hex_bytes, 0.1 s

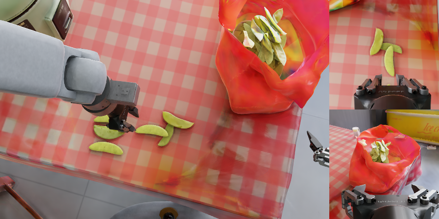R 351 844 205, -22 58 79, 96 1 26, 102. L -72 975 242, 29 96 -5, -19 0 -98, 33. Camera 1021, 0 96 27, 100 0 0

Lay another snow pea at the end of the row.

8008008008008008000007FC7FD7FE800800800AB9
